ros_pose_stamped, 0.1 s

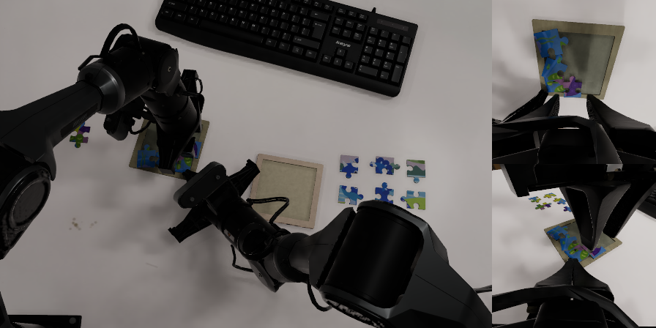R 270 95 14, 62 61 -50, 70 -72 0, 0. L 326 99 38, -6 -13 -99, 99 -15 -4, 39. Camera 7 -9 852, 33 2 -94, 3 -100 -1
right_pose: {position: {x: 0.2697, y: 0.0954, z: 0.0137}, orientation: {x: -0.801, y: -0.326, z: -0.464, w: 0.188}}
right_gripper: {position: 0.0000}
left_pose: {position: {x: 0.3258, y: 0.0992, z: 0.0379}, orientation: {x: 0.757, y: 0.650, z: -0.066, w: 0.030}}
left_gripper: {position: 0.0387}

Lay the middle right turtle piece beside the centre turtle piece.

right_pose: {position: {x: 0.2700, y: 0.0954, z: 0.0137}, orientation: {x: -0.802, y: -0.326, z: -0.464, w: 0.188}}
left_pose: {position: {x: 0.3236, y: 0.1004, z: 0.0327}, orientation: {x: 0.759, y: 0.647, z: -0.066, w: 0.025}}
left_gripper: {position: 0.0374}
